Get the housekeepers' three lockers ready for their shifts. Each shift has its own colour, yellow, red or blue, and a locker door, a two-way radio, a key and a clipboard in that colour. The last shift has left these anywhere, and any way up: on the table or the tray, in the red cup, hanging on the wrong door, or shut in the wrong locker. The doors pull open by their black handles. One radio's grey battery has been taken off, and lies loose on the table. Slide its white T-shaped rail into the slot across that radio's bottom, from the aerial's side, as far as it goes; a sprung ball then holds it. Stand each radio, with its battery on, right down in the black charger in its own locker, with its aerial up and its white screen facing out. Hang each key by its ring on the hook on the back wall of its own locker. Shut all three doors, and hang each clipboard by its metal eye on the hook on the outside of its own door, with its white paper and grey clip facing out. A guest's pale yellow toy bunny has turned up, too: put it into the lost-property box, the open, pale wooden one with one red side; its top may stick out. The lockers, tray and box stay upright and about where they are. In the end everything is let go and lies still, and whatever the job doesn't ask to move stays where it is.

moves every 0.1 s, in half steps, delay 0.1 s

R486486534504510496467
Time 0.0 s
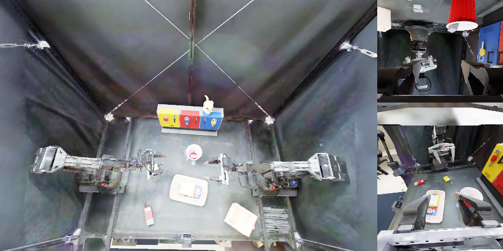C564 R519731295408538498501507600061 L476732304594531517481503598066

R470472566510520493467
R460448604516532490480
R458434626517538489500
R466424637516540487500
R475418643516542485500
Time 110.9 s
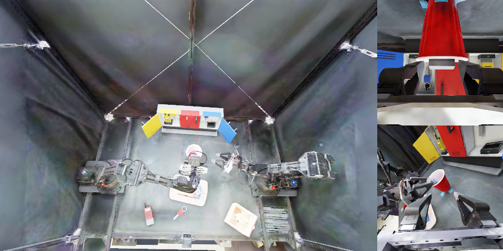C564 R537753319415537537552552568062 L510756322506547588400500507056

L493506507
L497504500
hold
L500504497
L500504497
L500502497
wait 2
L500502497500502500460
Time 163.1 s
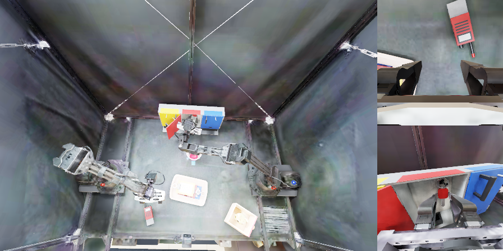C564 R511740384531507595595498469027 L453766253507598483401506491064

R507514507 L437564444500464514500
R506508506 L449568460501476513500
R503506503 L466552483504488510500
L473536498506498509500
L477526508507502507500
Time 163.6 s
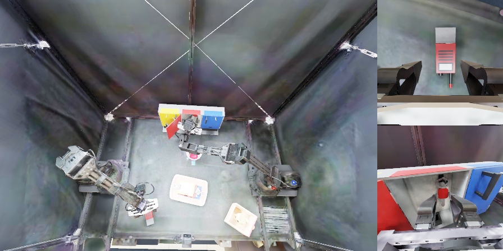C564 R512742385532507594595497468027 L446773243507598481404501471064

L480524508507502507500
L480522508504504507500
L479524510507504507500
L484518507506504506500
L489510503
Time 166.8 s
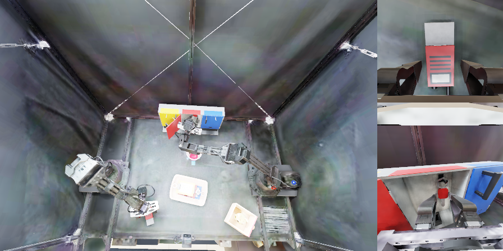C564 R512742385533507594595497468028 L444788243504599484404499473057

R500500500500500500514 L499500499500500500460
R500498497500500500512 L500500500500500500460
L500500500500500500461
L500500500500500500461
L500500500500500500461
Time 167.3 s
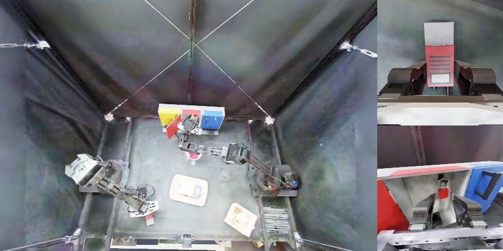C564 R512742385533507594595497468040 L444788243504599484404499473040

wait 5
R493500484 L500486500
R489498469 L500472500
R482500453 L503446497
R475498440 L506426494
R475498443 L507416507501502490490
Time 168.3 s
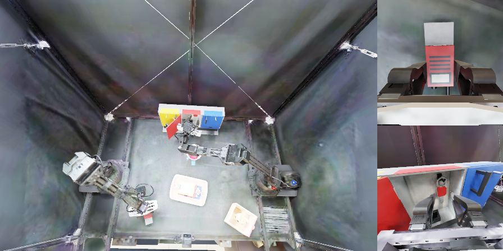C564 R511741379534507594594497467040 L442782244502599485404497473040

R479500450 L505414523506504486490
R479498462494498497500 L502430559516506479490
R479496467490496496500 L499446591526504475490
R478494474489494494500 L501464612533502479490
R476488479487492493500 L506472620537500483490
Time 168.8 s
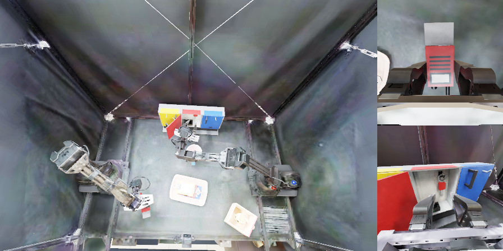C564 R507741372532510594594492468040 L441768257514599498403514478040

R475480483484490493500 L517476626540496489490
R473470487482488493500 L523478626542494492490
R469460486480484491500 L532476623542492497490
R469456486477482491500 L537474620545492500490
R465444481469476486500 L547468619545492503490
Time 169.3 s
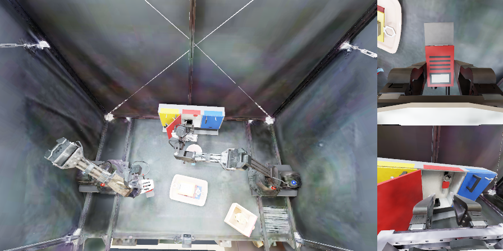C564 R502737370527521594595477478040 L445764285517594529405523481040

R462432479462470481500 L556464614544492505490
R466416477456460478500 L561462611544492507490
R473410476453454478500 L567460608544494507490
R489408480452452483500 L571460607542498509490
R504412484451452484500 L573460605542498509490
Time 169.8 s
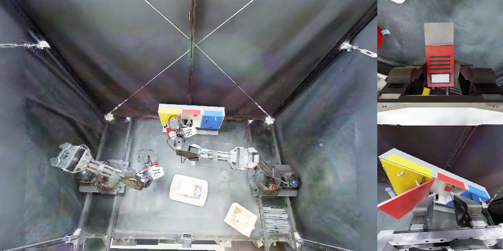C564 R496722365506553585585453524040 L458757311508579561403522485040

R528422497451454487500 L576460605541498507490
R544428502449456488500 L577460604540498509490
R552438502452456491500 L577462601540500509490
R558450502451456493500 L574464598537500509490
R551460498458460497500 L570468591534502509490
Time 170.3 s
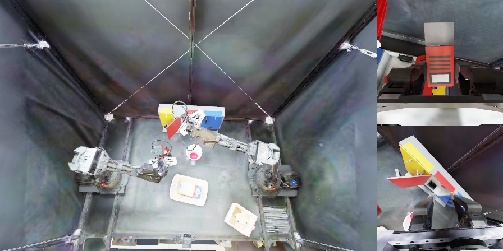C564 R506711365490582557562461568040 L472751332502560580402516491040

R545468497465464498500 L566470587532502507490
R523478497479478501500 L560472578530502504490
R504488496490492504500 L556472571527504504490
R494492494497498506500 L553474565524504504490
R493494496 L552474564524502504490
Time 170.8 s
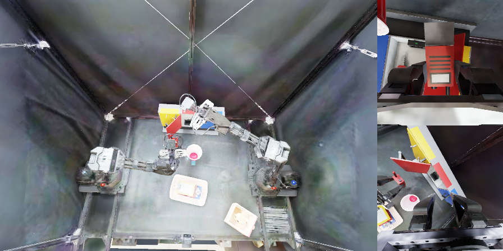C564 R511708365486589544553469579040 L482749345502545589401510497040

R493494496 L543476558523502503490
R493494499 L538476553520502503490
R494498497 L531476543516502502490
R496498499 L525476534513500499490
R497496500 L521476530511500497490
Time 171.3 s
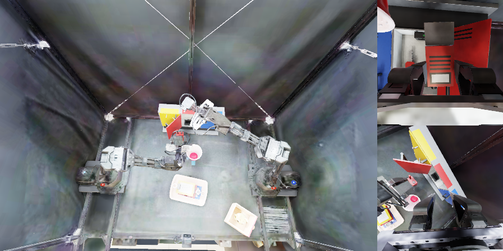C564 R510708364484588544553470579040 L490749353502534594400506500040

L520476528510500499490
L520478528510500499490
L520478528510500499490
L518476530511500497490
L518476530511500497490
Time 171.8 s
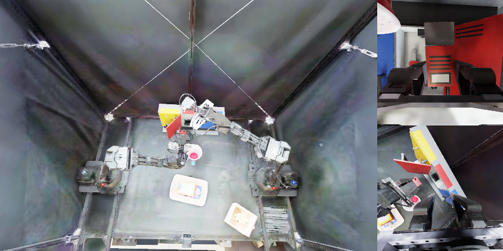C564 R510707364483588544553470579040 L493749357503530595400503502040

L518476530511500497490
L518476530510500499490
L518476530510500499490
L518474530511500497490
L517474528511500497490
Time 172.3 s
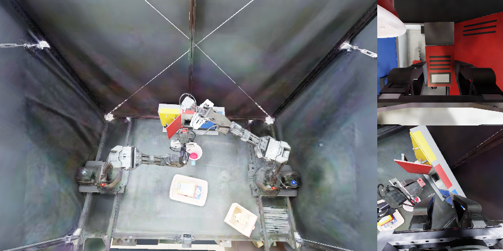C564 R510707364483588544553470579040 L496749360503526597400501503040

L515474530511500497490
L514476528510500499490
L514474528510500499490
L514474528509500497490
L514474528509500497490
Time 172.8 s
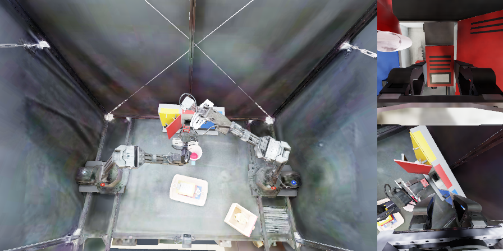C564 R510707364483588544553470579040 L498749364504521598400499505040

L512474538509500497490
L512476547507500496490
L507474541506498494490
L504474527504498496490
L506472514504500496490
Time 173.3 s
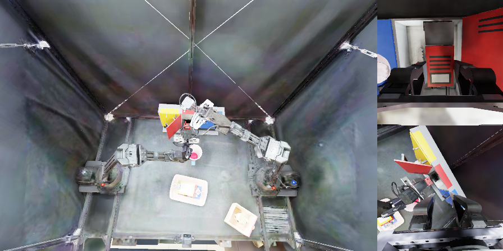C564 R510707364483588544553470579040 L499749369504519598400498505040

L507472510504500496490
L506472509506500494490
L506472509506500494490
L503476509503498494490
L500480508
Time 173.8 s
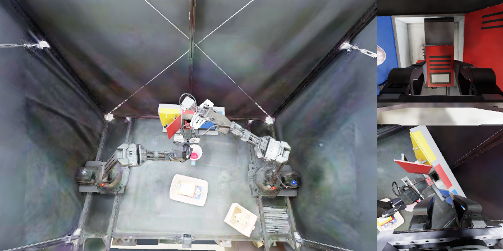C564 R510707364483588544553470579040 L500747369505518598400498505040

L499488507
L497490503
L500492500
L501492499
L501494499
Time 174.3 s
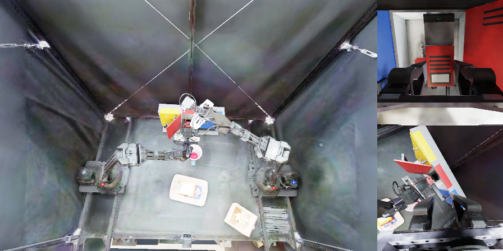C564 R510707364483588544553470579040 L500746370504517598400500504040

L501496499
hold
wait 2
L503500514
L504500530
L503502545
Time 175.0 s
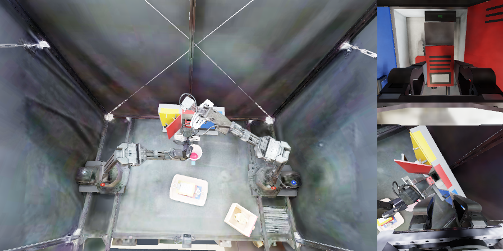C564 R510707364483588544553470579040 L501745373505517598400502504040

L501506552
L502510548
L504516541
L504522533500500506490
L504524524500502506490
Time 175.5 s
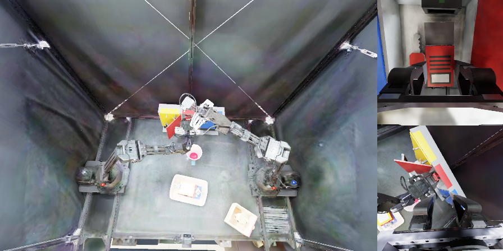C564 R510707364483588544553470579040 L501743381504517598400503504040

L504522521500502506490
L501524521499500507490
L501524521499500507490
L498528516499500507490
L500534511500500506490
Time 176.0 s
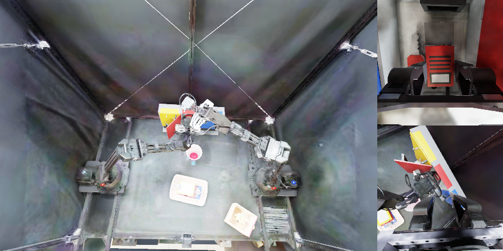C564 R510707364483588544553470579040 L501744385504517598400502504040

L499532507500500506490
L500526506
L500522506
L500524503
L499522504
L499522504
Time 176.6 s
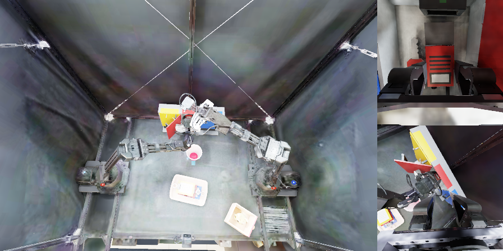C564 R510707364483588544553470579040 L501745385504517598400501504040

L499516504
L499508504
hold
hold
hold
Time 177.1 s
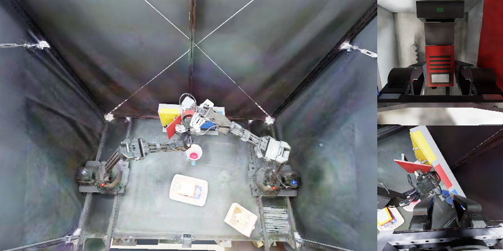C564 R510707364483588544553470579040 L501747386504517598400500504040

hold
L501502499
L499504499
L499504499
L499504499
L499504499
L499506499
L499504499
L499504499
L499504499
L499506499
L500504497
L499504499
L499504499
L499504499
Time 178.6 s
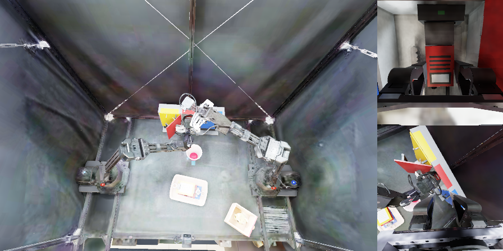C564 R510707364483588544553470579040 L501748386504517598400500504040

L499504499
L499504499
L500504497
L500506497
L500506497
L500506497
L501510499
L500512500
L501514499
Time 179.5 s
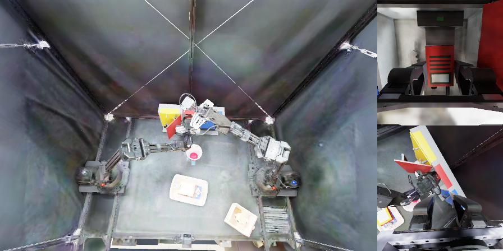C564 R510707364483588544553470579040 L501750386504517598400500504040

L500514500
L501508499
hold
L500504500
hold
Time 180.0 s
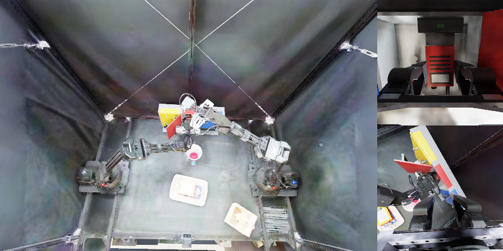C564 R510707364483588544553470579040 L501751386504517599400500504040

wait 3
L497502500
L494502500
R511502486499496499500 L494502500
R526504472497492497500 L497502500
R534504463496488499500
R538502459496486499500
R537506458496486499500 L497502500499500501514
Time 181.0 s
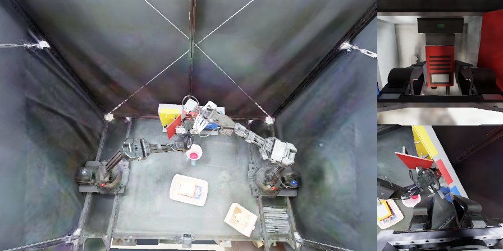C564 R516707359482589541548472583040 L501751386504516599400500504040

R537508458497486497500 L497502500499500501509
R534508458497486497500 L496500501500500500507
R534510458494486497500 L496494504
R536510456494486497500 L497492506
R537512458496488496500 L497492506
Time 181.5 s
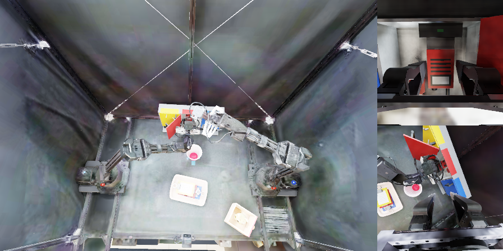C564 R524707350479591537540473588040 L501753385505517598400499505048

R536512459496486496500 L496490496
R536514459496486496500 L494490486
R536514459494486497500 L496488479
R534516458496486496500 L499484473
R523514472496490496500 L502482459
